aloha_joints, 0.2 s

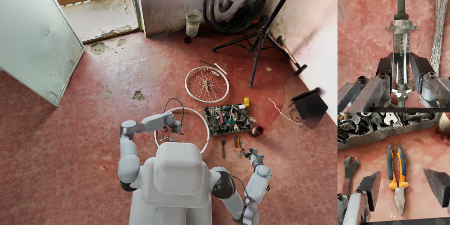R joints -96 58 66 77 18 -17 -40, 292 -618 153, 68 0 -73, 0 -100 0, 58. L joints 7 -72 66 -64 -10 23 48, 428 -22 83, -8 -28 -96, -96 27 0, 21. Camera -21 31 1557, 40 2 -92, 6 -100 0
[0.127, -1.254, 1.155, -1.115, -0.168, 0.407, 0.845, 0.21, -1.671, 1.005, 1.153, 1.340, 0.315, -0.288, -0.698, 0.57]

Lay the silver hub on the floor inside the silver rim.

[0.122, -1.283, 1.159, -1.082, -0.175, 0.415, 0.842, 0.00, -1.671, 1.005, 1.153, 1.340, 0.315, -0.288, -0.698, 0.57]
